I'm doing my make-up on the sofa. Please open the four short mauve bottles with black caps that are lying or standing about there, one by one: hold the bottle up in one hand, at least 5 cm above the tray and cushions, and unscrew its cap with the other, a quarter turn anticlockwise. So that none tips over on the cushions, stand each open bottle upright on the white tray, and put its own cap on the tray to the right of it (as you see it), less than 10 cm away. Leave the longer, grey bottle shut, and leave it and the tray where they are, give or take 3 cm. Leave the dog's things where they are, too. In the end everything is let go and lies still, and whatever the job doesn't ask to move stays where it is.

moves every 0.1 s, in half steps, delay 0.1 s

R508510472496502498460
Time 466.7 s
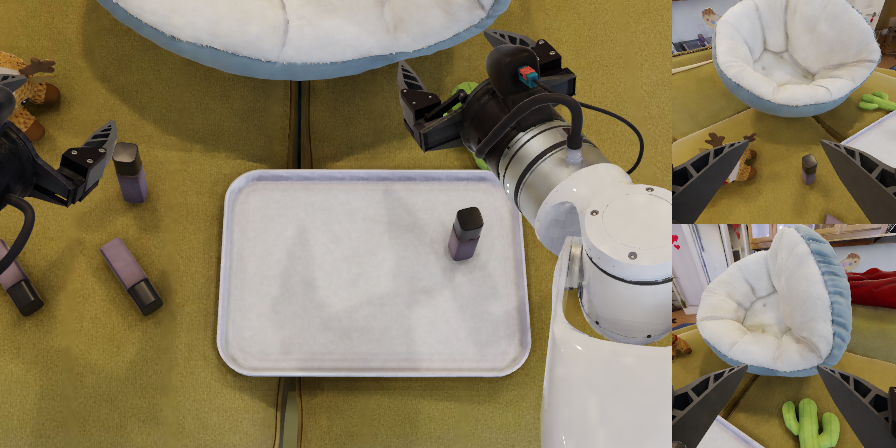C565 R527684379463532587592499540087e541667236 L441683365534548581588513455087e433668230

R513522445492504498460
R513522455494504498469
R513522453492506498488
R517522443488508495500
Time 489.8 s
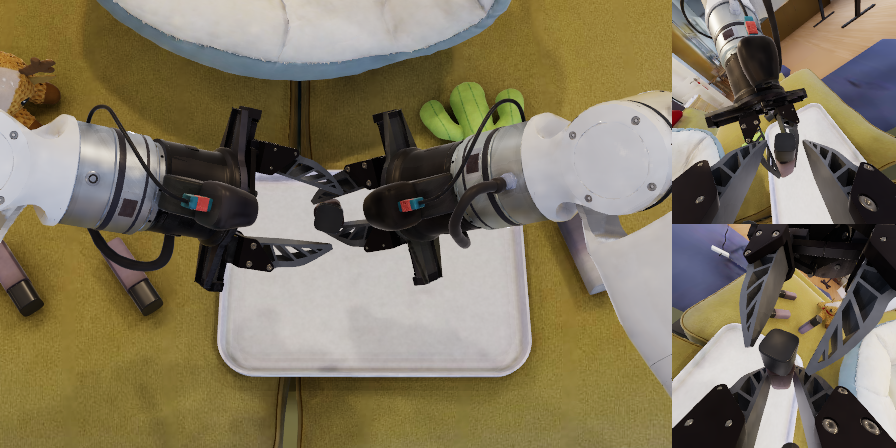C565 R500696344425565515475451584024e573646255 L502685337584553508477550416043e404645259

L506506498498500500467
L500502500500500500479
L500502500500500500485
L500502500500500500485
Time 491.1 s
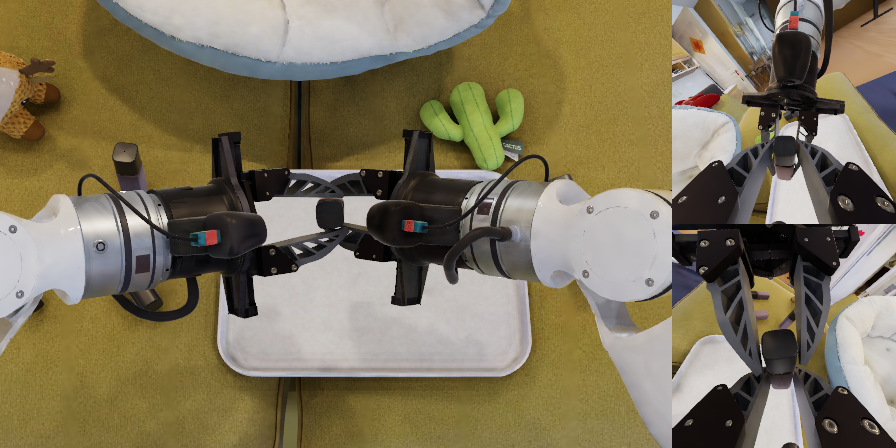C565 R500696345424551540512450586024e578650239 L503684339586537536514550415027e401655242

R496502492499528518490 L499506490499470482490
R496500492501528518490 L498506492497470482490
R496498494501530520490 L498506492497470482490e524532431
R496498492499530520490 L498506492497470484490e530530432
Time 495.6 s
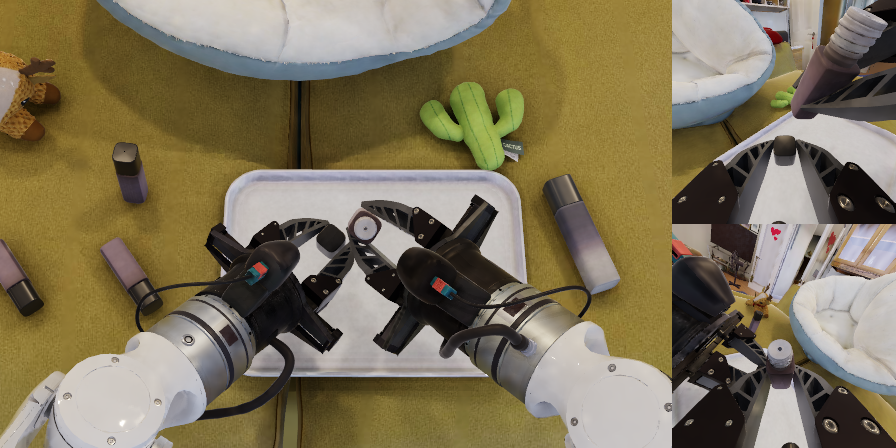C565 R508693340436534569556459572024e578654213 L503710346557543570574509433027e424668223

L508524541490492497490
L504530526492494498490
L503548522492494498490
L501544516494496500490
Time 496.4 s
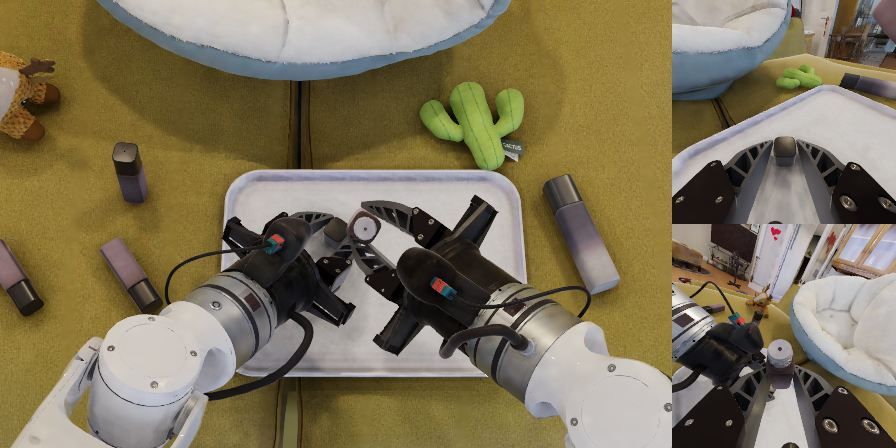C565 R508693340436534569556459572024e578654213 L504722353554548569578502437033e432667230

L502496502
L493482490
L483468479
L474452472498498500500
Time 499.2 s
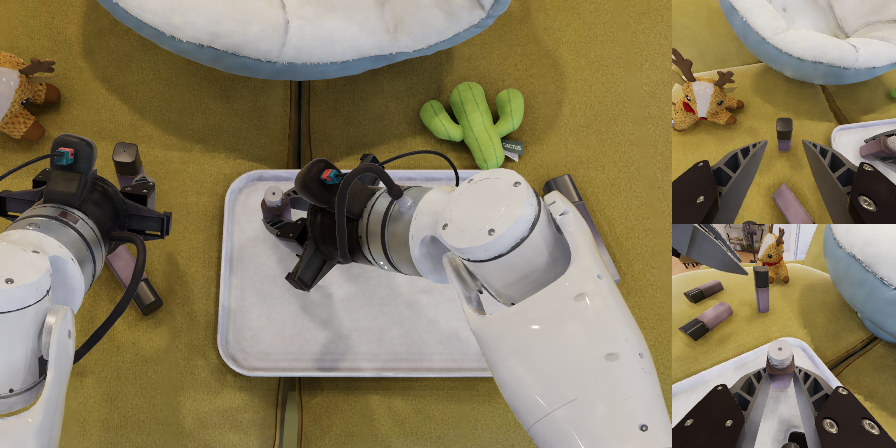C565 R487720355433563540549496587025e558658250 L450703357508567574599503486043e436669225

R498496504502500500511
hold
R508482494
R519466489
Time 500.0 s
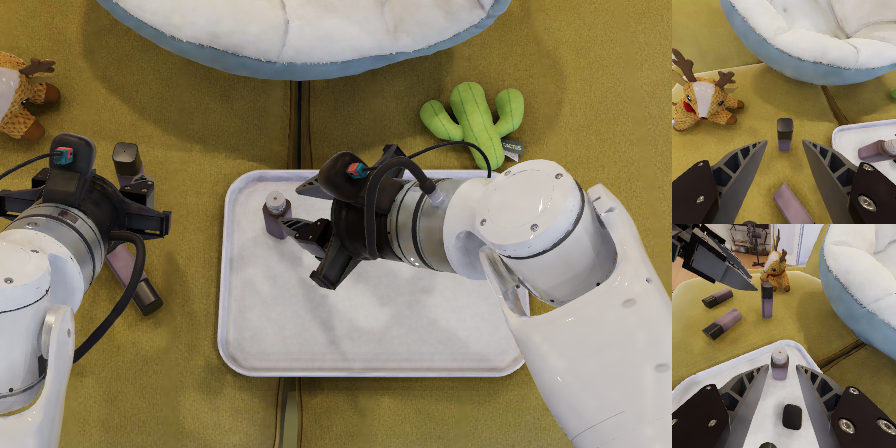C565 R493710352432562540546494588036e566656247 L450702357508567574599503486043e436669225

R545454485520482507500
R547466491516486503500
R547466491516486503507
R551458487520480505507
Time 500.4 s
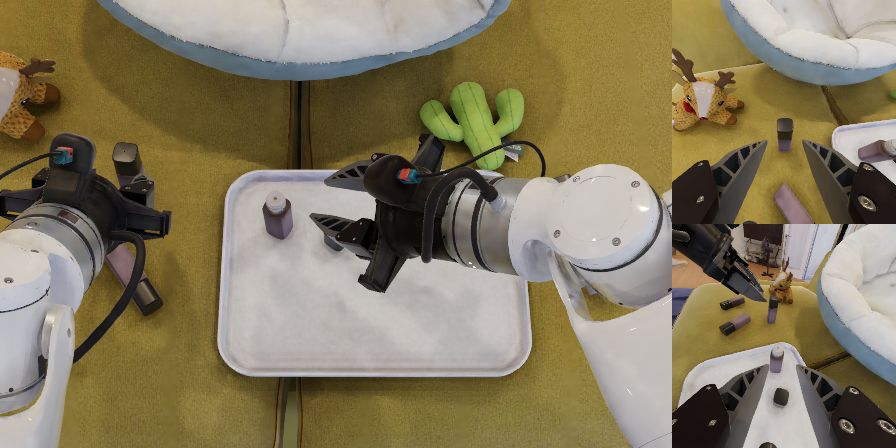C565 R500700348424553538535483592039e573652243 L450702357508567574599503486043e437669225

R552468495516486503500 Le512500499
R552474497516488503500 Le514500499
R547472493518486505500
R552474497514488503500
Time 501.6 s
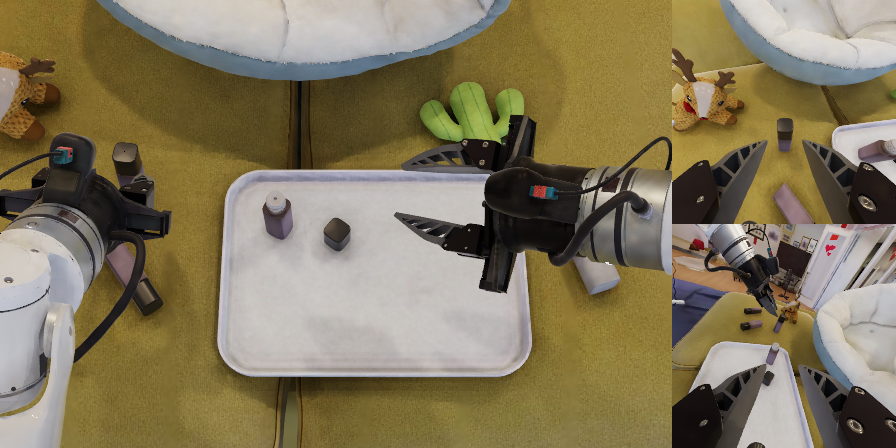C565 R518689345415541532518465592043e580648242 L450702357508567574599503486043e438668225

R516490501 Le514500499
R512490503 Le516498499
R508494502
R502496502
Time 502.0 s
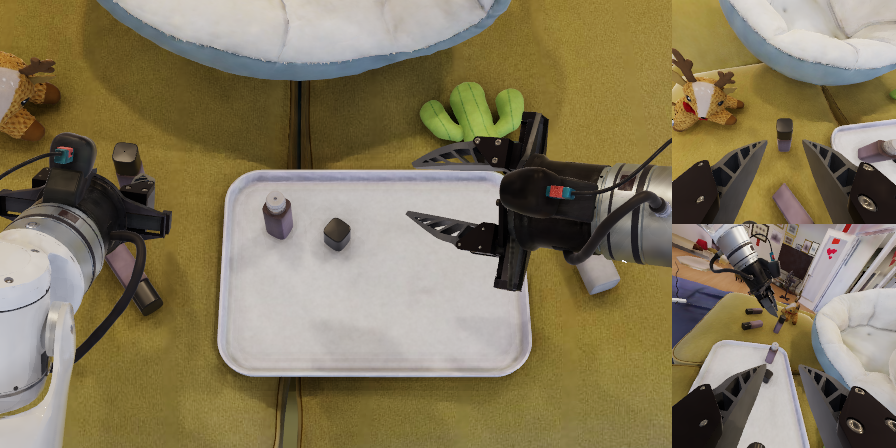C565 R520688345414541532517464592043e580647243 L450702357508567574599502486043e440668225

R502496502
R502498502
hold
hold
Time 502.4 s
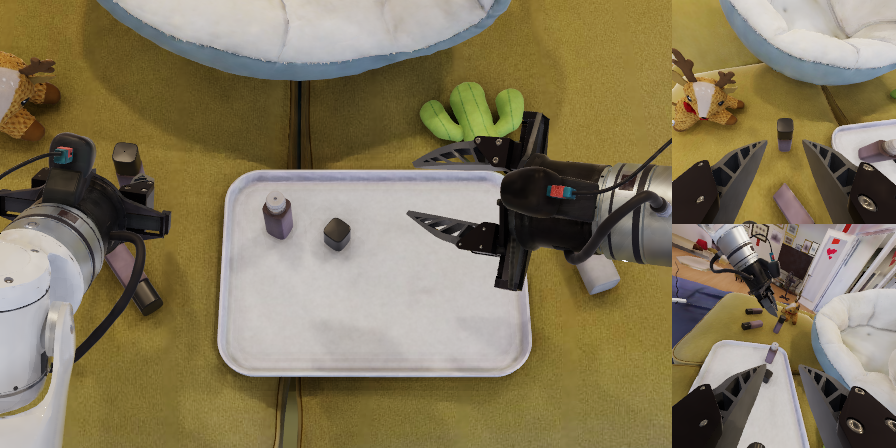C565 R520688345414540532517464592043e580647243 L450702357508567574599503486043e440668225

hold
hold
L504508506502488500500
Re500500500 L504508506502488500500e528498496
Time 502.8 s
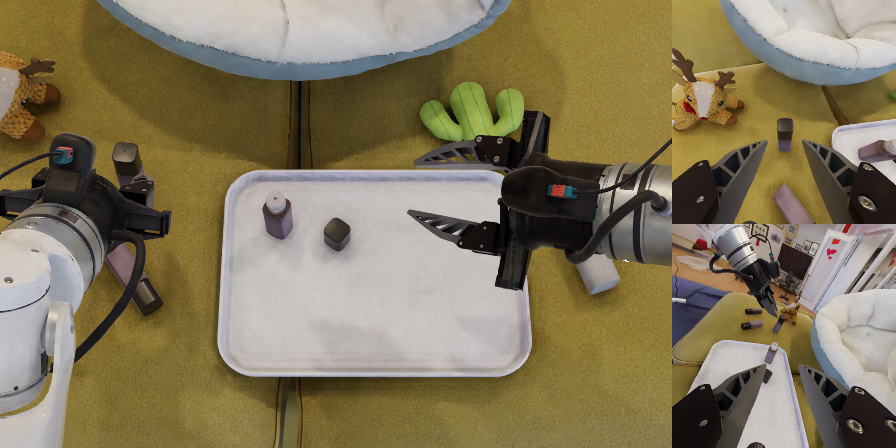C565 R521687345414540532517463592043e580647243 L449702358507566575599503488043e441668224

Re500500500 L512510499e502500498
L504510506504488502500
Re500500500 L504510506504490502500e520498497
Re500500500 L514510499e500500500
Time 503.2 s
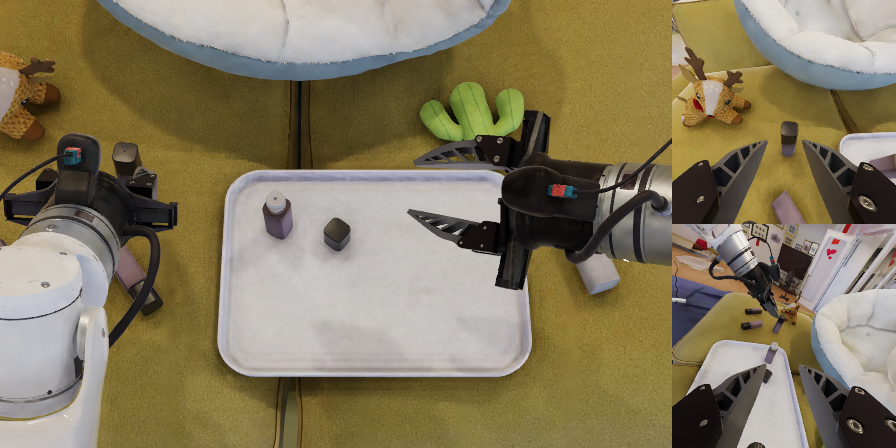C565 R521687345414540532517463592043e580647243 L451704359501564576600503496043e444668224

Re500500500 Le482502503
Re500500500 Le480502505
Re500500500 Le480502505
L499506510504484502500
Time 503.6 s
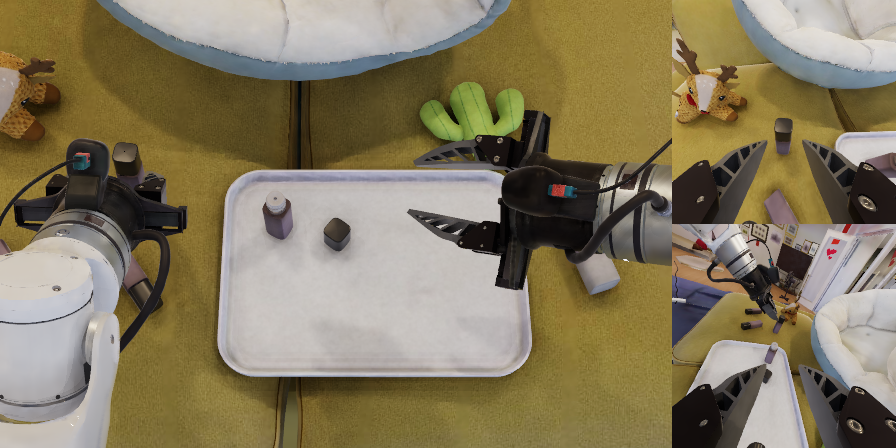C565 R521687345414540532517463592043e580647243 L451705359501565576600503496043e444668224

Re500500500 L502506508504484502500e522496503
Re500500500 L514508499e496500504
Re500500500 Le476504505
Re500500500 Le476502505
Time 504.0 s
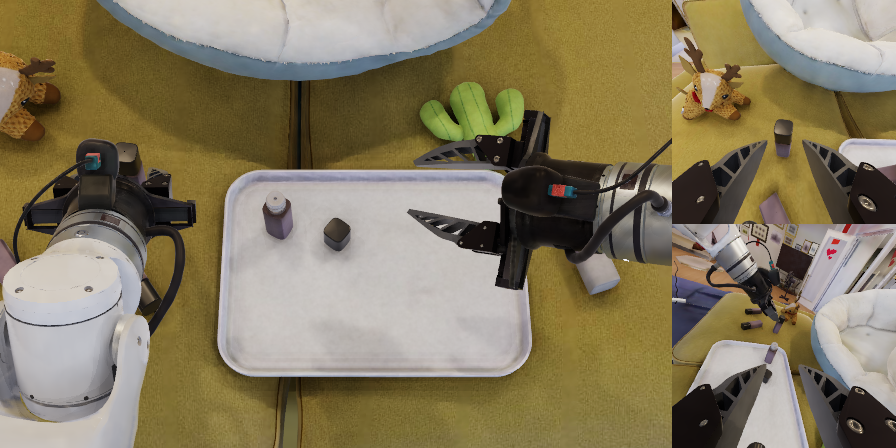C565 R521687345414540532517463592043e580647243 L451706360495563577600504503043e445668224

Re500500500 Le476502505
L500508508504486500500
L499518520504484500500
L509532525500492498500
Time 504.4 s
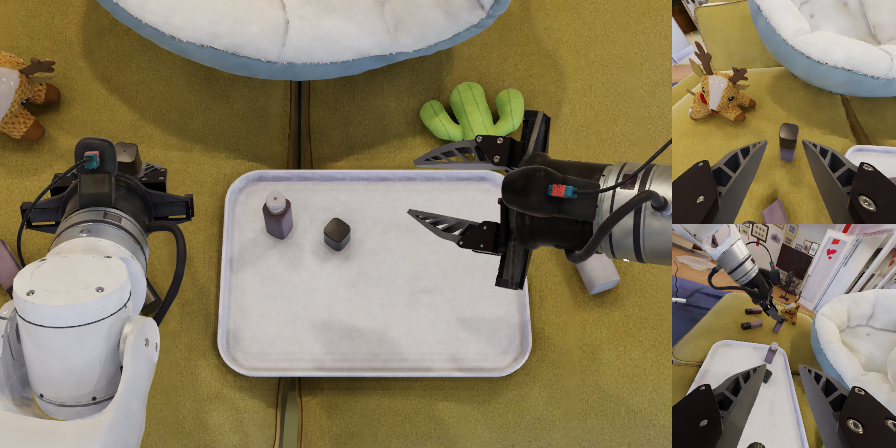C565 R521687345414540532517463592043e580647243 L451706361490562578600505508043e445668226

L494528530
L492526530
L495514518498498500468
L496504506498498500468
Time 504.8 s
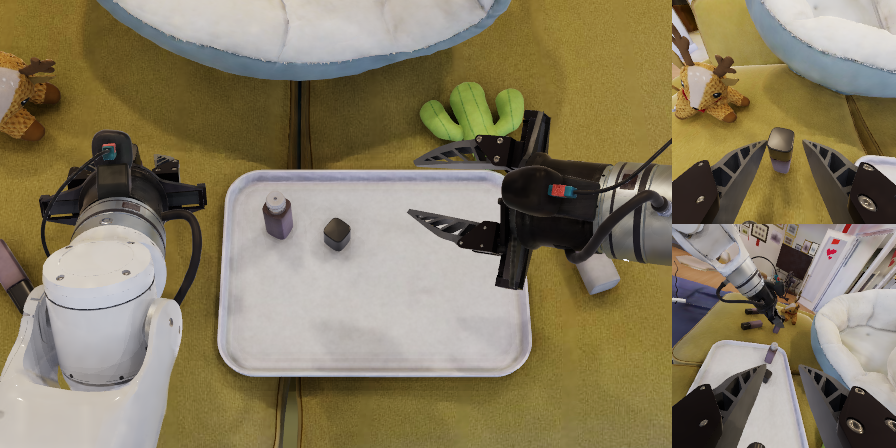C565 R521687345414540532517463592043e580647243 L451711366489561578599505510037e447666230

L496500500500498498480
L496502500500498498486
L496502498500498500486
L496502498500498500486
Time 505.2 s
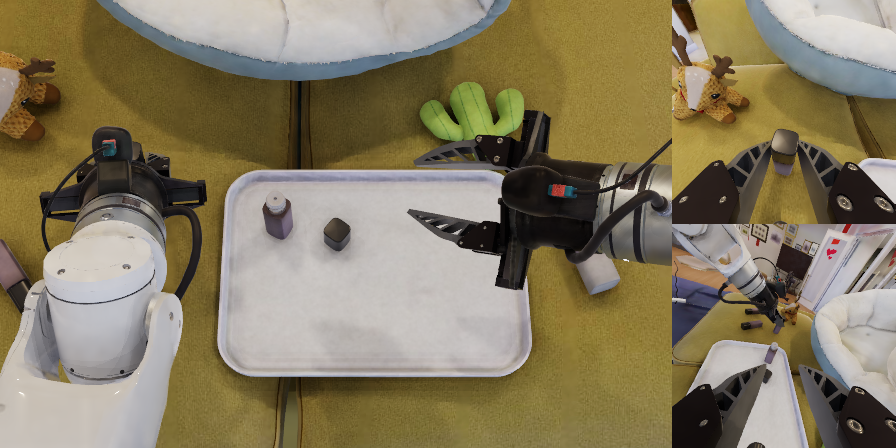C565 R521687345414540532517463592043e580647243 L451712367488562578599505511026e446666231

L498476500
L498450500500502500490
L506430502504516500490e460506500
L512424503508528500490
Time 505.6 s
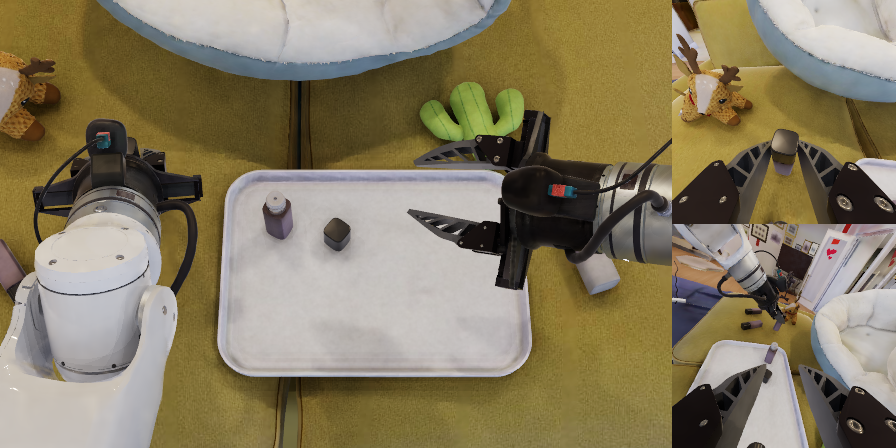C565 R521687345414540532517463592043e580647243 L452704366493562578600504506026e443667231

L510424499510534505490
L518428495510536505490
L527434492510538505490
L533434490512538505490
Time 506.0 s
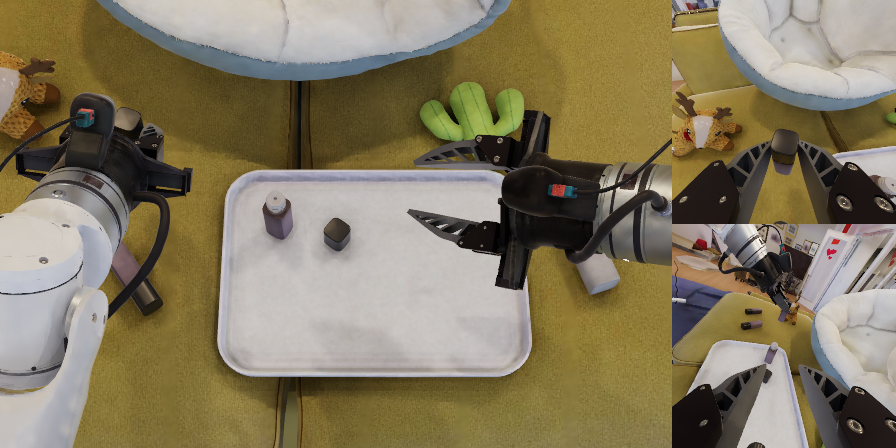C565 R521687345414540532517463592043e580647243 L456691365512557581598506481026e428667231

L541442486512536505490
L547450485510536505490
L557462483508538504490e429476520
L559468483510538505490e433472522
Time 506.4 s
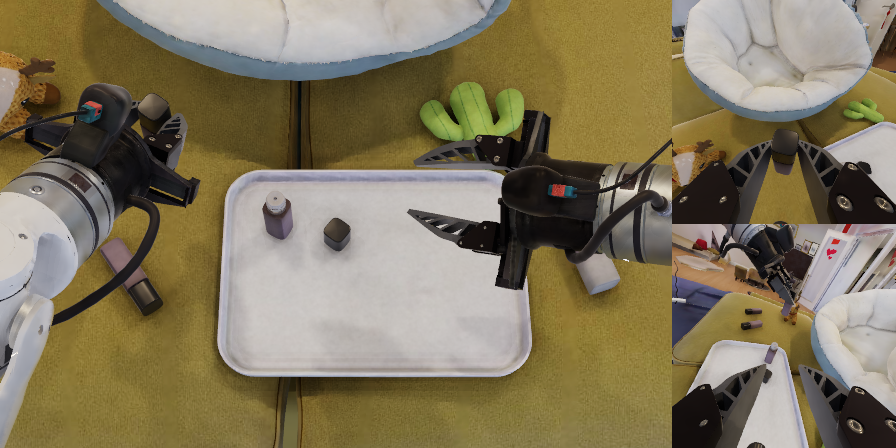C565 R521687345414540532517463592043e580647243 L465682362530553579591509459026e416665232

L563480480510538507490
L563488478510538505490
L565494478508538504490
L561502480508536506490
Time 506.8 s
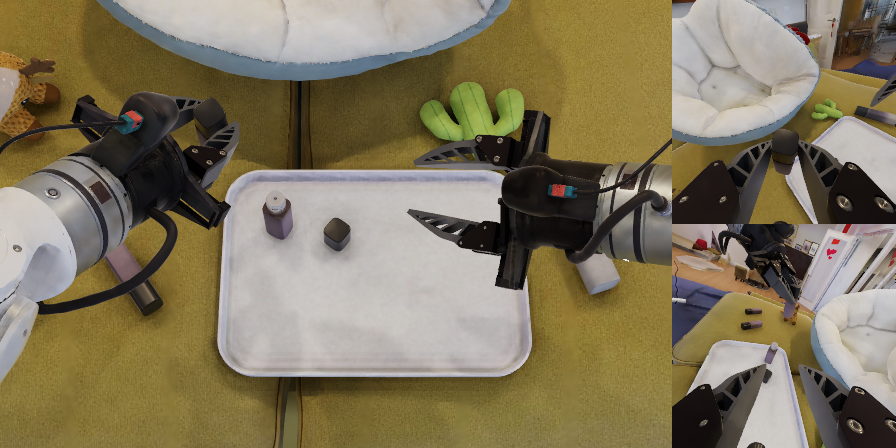C565 R521687345414540532517463592043e580647243 L480678357552549570574516434026e405659237

L563500480510536505490
L563504480508538504490
L563508480508538504490
L561506484508536504490
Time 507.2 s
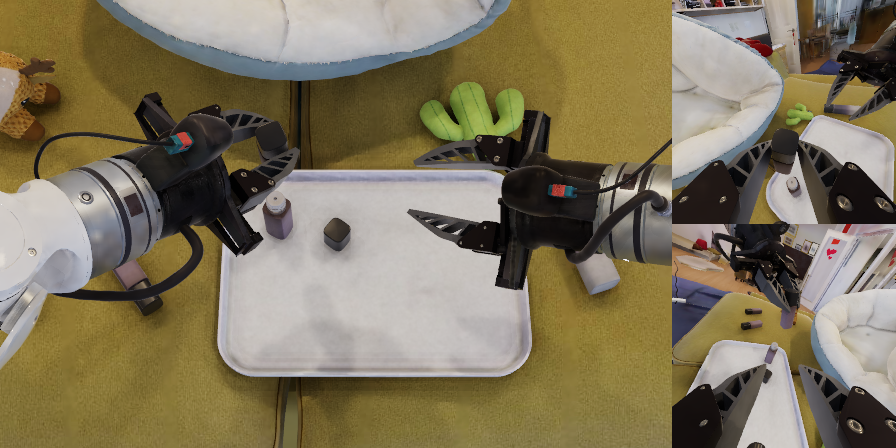C565 R521687345414540532517463592043e580647243 L494679352569546556552522418026e402655243

L557512483508536504490
L549510487508534502490
L528508494506520502490
L522508497506520502490
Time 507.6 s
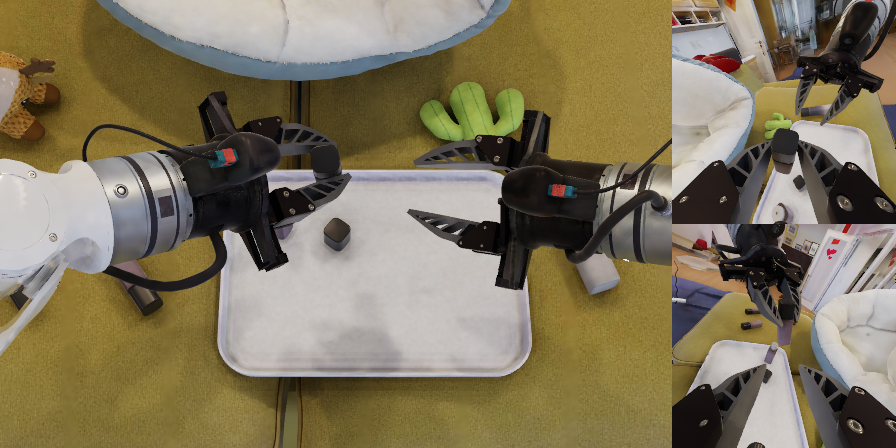C565 R521687345414540532517463592043e580647243 L503681349578546543534527410026e403652249

L526508494506526502490
L520508497504522502490
L516504501504520502490
L514506499504520502490
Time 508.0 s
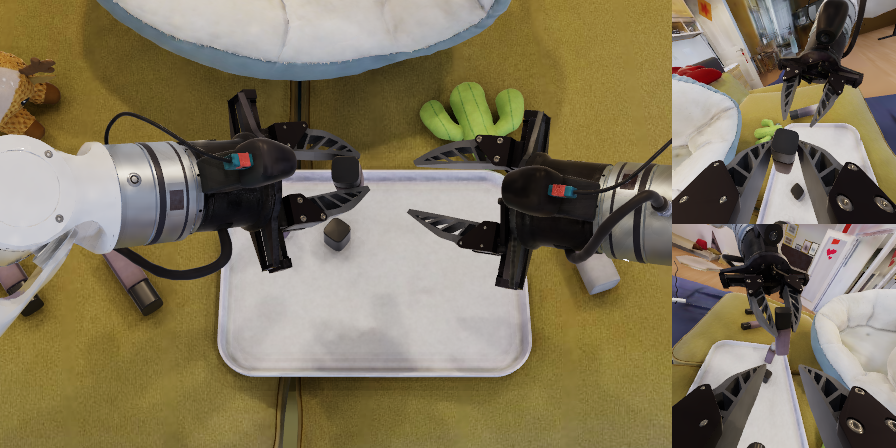C565 R521687345414540532517463592043e580647243 L507683347584545531518531406026e405649255

L512504501506520502490
L510504501504514500490
L510504503504514500490
L512504499504516502490
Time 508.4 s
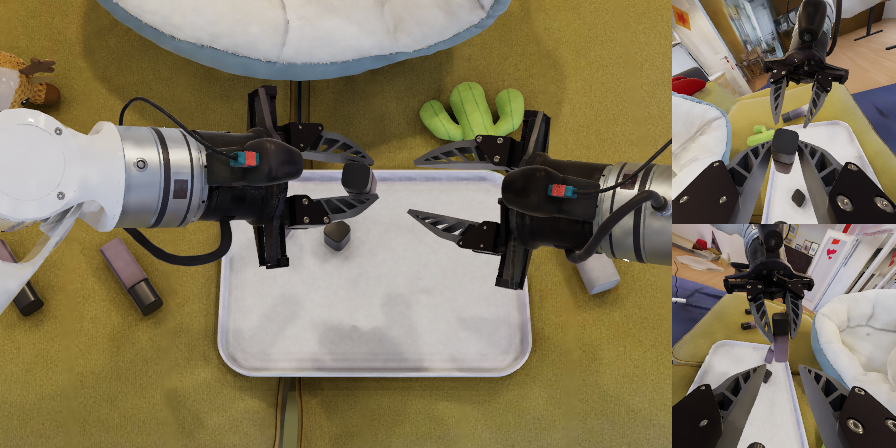C565 R521687345414540532517463592043e580647243 L510684346587546520503534406026e408646260

L510502501504516502490
L506498502502508500490
L502498504
L502498502
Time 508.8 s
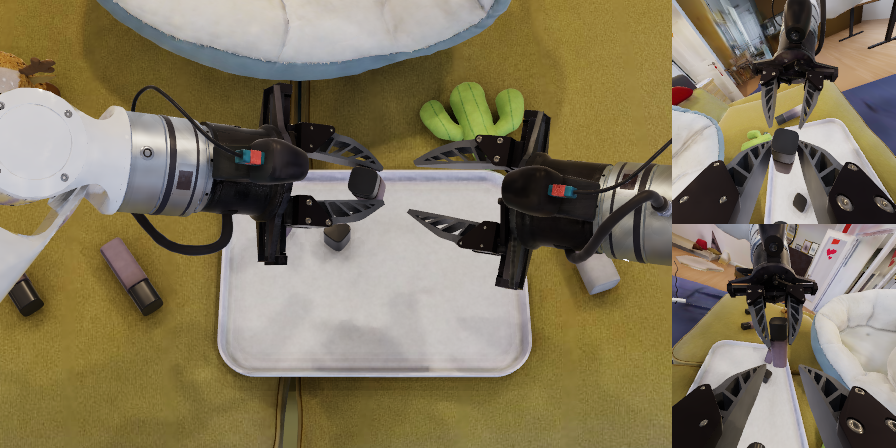C565 R521687345414540532517463592043e580647243 L511685345587547514496535407026e410644263

L502496502
L502496502
L502498502
hold
hold
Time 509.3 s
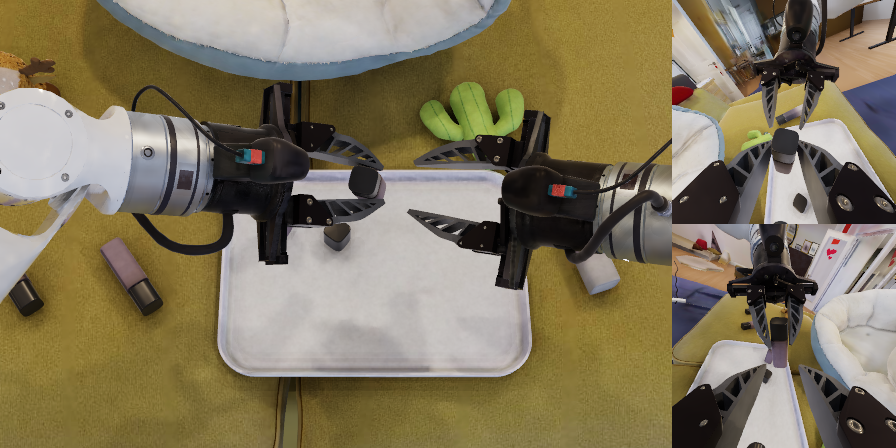C565 R521687345414540532517463592043e580647243 L511685346587546515497535407026e411644263

hold
R480506503504500500500
R459514508506500498500
R448520505
R449520507
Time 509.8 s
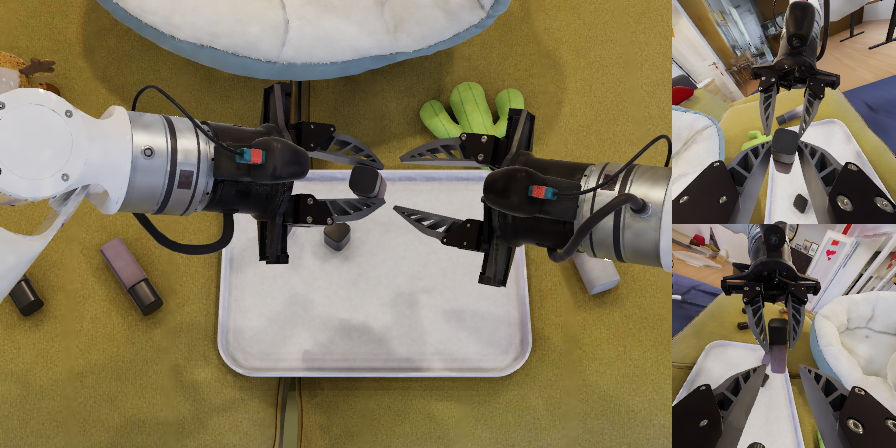C565 R515689347415540533517461590043e578648243 L511685346587546515497535407026e411644263

R461516510
R471512508
R488508505500500500467
R494502502500500500467
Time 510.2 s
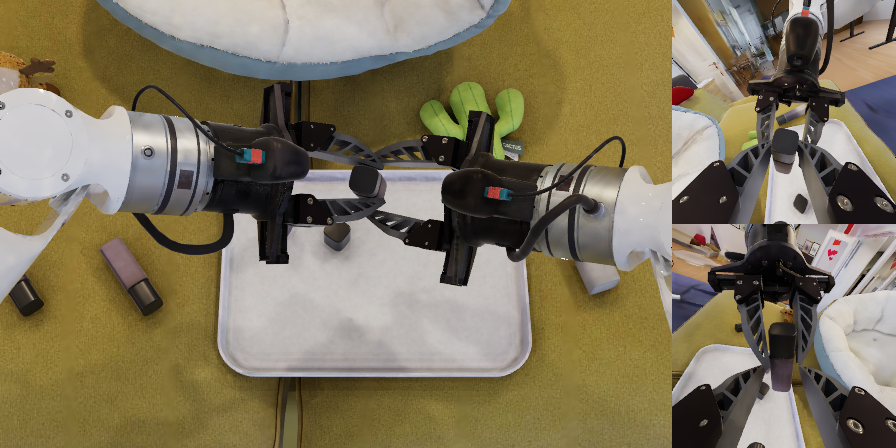C565 R509692348414540533516461590032e576650245 L511685346587546515497535407026e411644263

R498500500500500500479
R498502498500498500487
R498502498500500500487
R498502498500500500487
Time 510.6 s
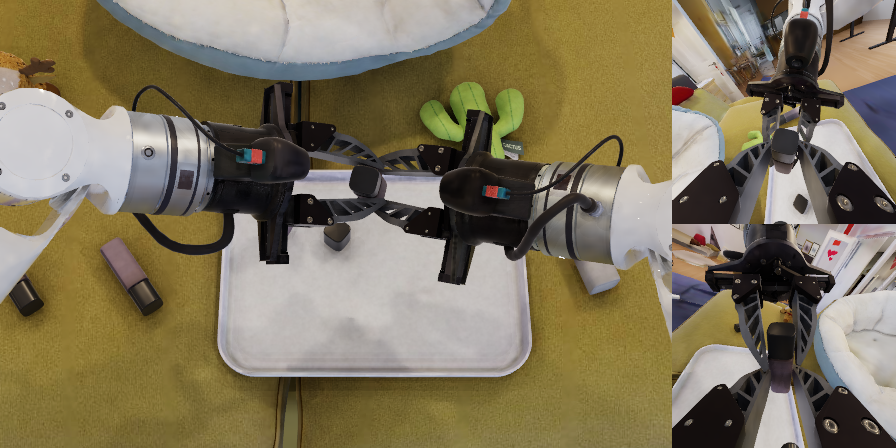C565 R509692348414540533517460590024e575650244 L512685346587546515497535407026e410645263

R498500498500508504490 L500498500498492496490
R498500500502516506490 L500498502496484494490
R500502496503524510490 L500500498495476490490
R500502496505530512490 L500500498495470486490
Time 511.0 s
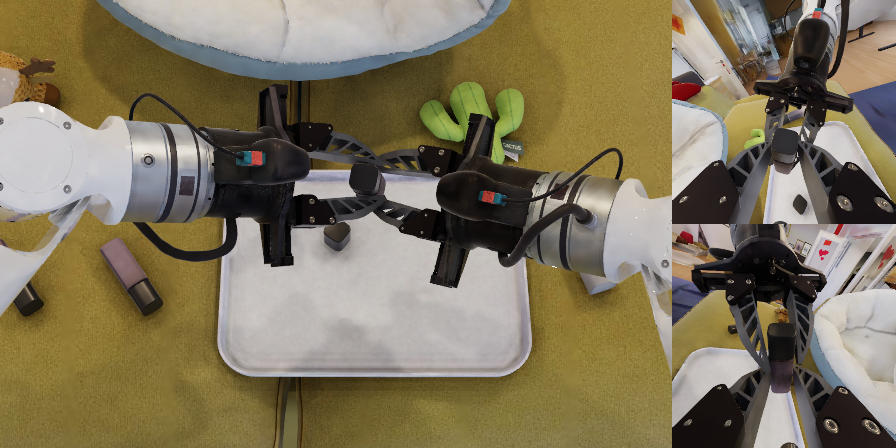C565 R509691349416537541525460588025e576652240 L511684346587544521505534406026e409647260

R500504494505532514490 L498502496493466486490
R500506494505532514490 L498504496493466486490
R502504496505532512490 L498502496493468486490
R502504496505532512490 L498504494493468486490
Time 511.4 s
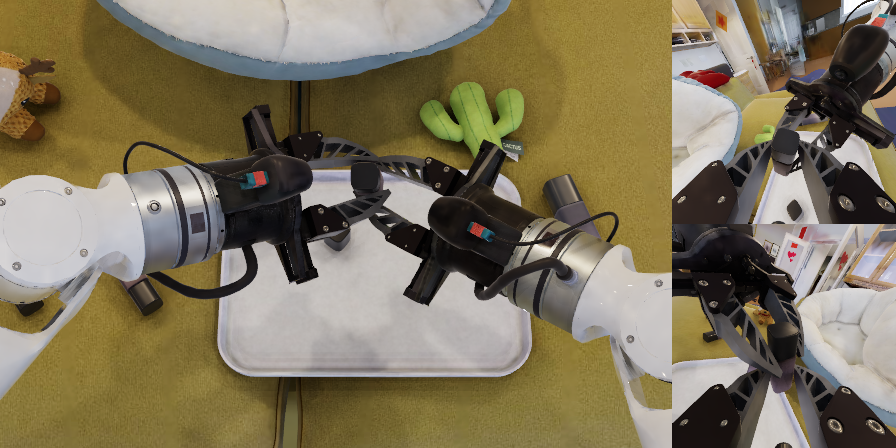C565 R509691349425527560548459578028e574656227 L511684347584537540530529409027e407654249

R502502496505532514490 L500502494493468486490
R504502498503534514490 L500502492493468486490
R504500500505534514490 L503500490493470486490
R506500500505534514490 L505500488491470485490
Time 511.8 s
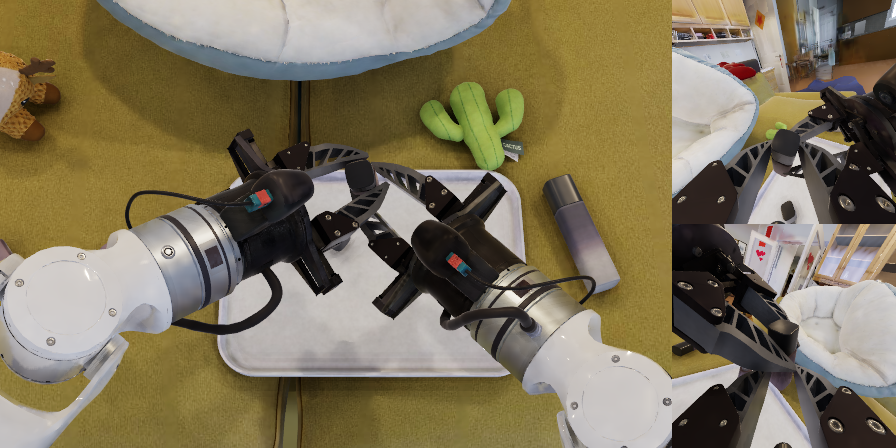C565 R509691349440517578570463561026e567661214 L510683349574531560556521420027e410661238

R508500500505534514485 L507502484491470485490
R510500503505536512487 L509502482491472485490
R510502503504522508488 L511494477495486490490e533520456
R510502505500508502489 L512484473496498496490e514510473
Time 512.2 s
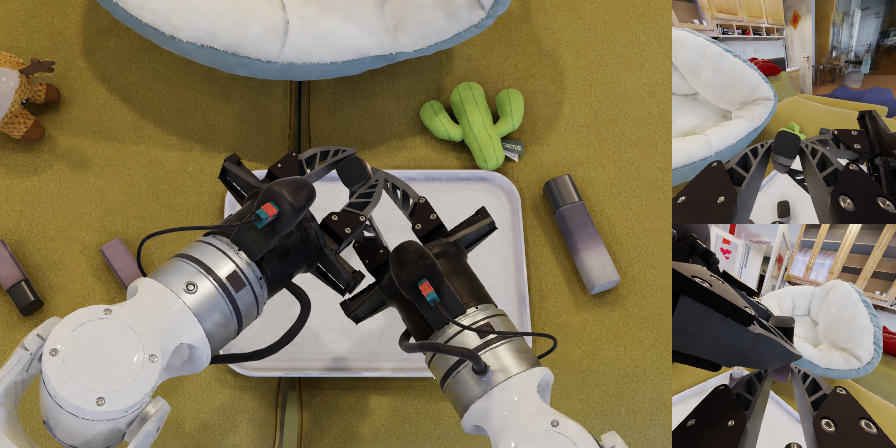C565 R508691348454510588582467546022e559664207 L508682349563528573572514432027e415665230

R512500507500504500490 L515484475496504496490
R516504507 L517482475498506496490
R520508507 L519480475500508496490
R521510509498506498490 L522476473500508496490
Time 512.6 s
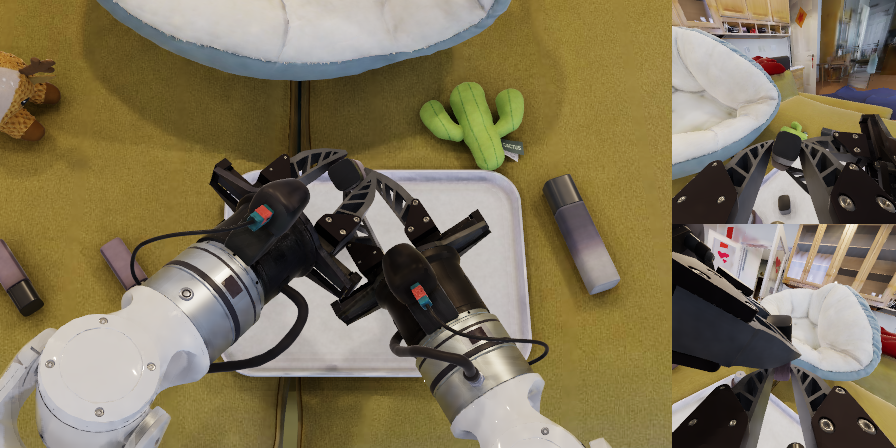C565 R507689348454508588583467546021e557664206 L506681348561529574574514434027e416666227

R523512509496506498490 L524474473498508496490
R523514509496506498490 L526472473500508494490
R508502504 L517482479500506496490
R500500500 L500500500
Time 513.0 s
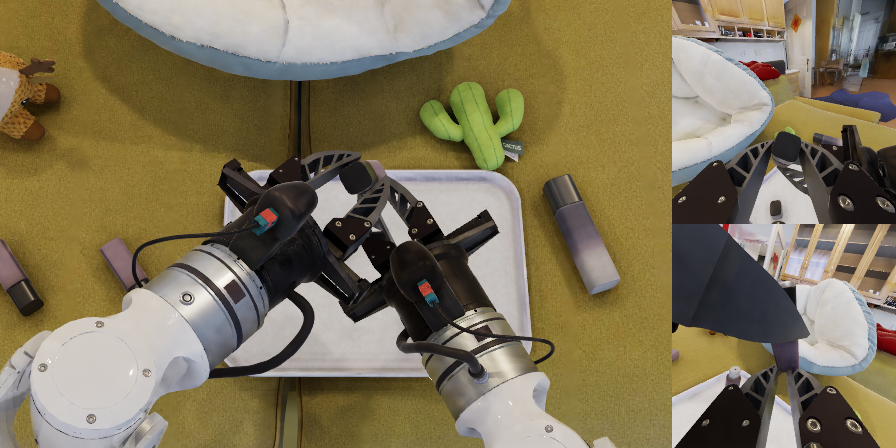C565 R510691349456510589583467544011e558664206 L509676344564527572572512431027e416666227

R500500500 L500500500
hold
hold
hold
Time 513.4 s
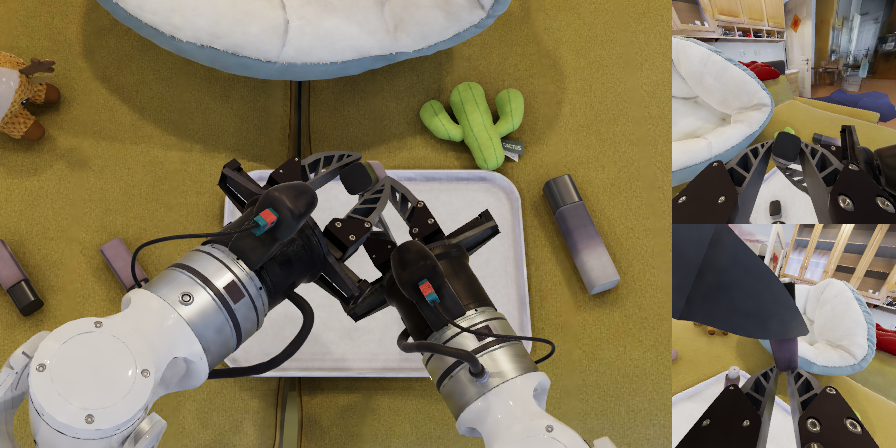C565 R510691349457509590584467544011e558664206 L509676344564527572572512431027e416666227

hold
R507500488500500500533
R513502477500500500533
R515504475498492496521 L502506498
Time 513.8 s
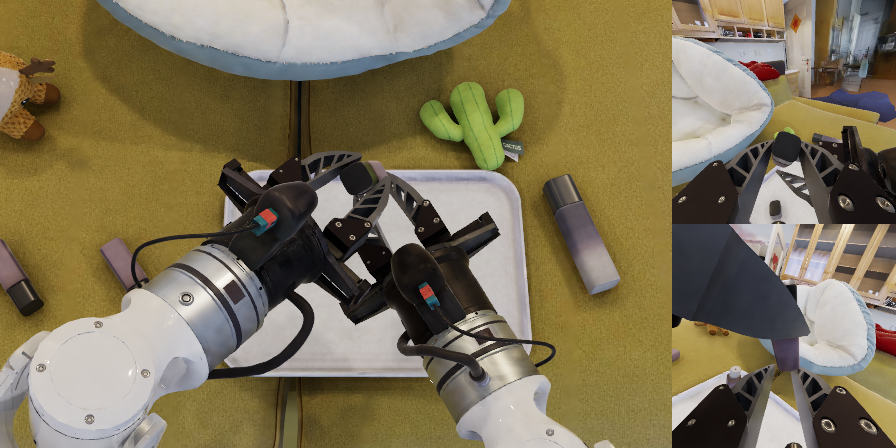C565 R510691347456509589584467544039e559664205 L509676344564527571572512431027e415666227

R513504481499484490500 L502510496502502502490
R515500487499476484500 L502514494502506506490
R513500487497472482500 L502518494502508508490
R517496491497470480500 L502514498504510508490
